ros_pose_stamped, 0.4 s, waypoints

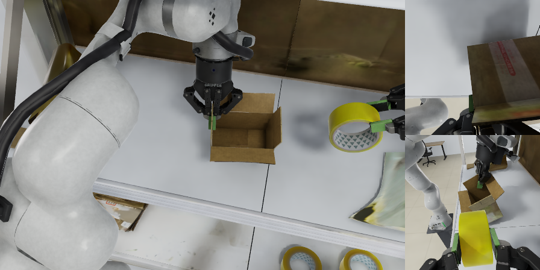R 296 -249 663, 0 92 -40, 100 0 1, 47. L 340 61 550, -23 -2 -97, 10 -100 0, 4. Camera -235 -14 1143, 67 11 -74, 16 -99 0
right_pose: {position: {x: 0.2957, y: -0.2494, z: 0.6628}, orientation: {x: -0.591, y: -0.592, z: -0.390, w: 0.386}}
right_gripper: {position: 0.0468}
left_pose: {position: {x: 0.3397, y: 0.0607, z: 0.5499}, orientation: {x: 0.992, y: 0.049, z: -0.116, w: 0.005}}
left_gripper: {position: 0.0039}

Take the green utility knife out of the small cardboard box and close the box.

right_pose: {position: {x: 0.2956, y: -0.2494, z: 0.6627}, orientation: {x: -0.591, y: -0.591, z: -0.390, w: 0.386}}
right_gripper: {position: 0.0067}
left_pose: {position: {x: 0.3538, y: 0.0872, z: 0.5485}, orientation: {x: 0.994, y: 0.104, z: 0.031, w: -0.002}}
left_gripper: {position: 0.0000}
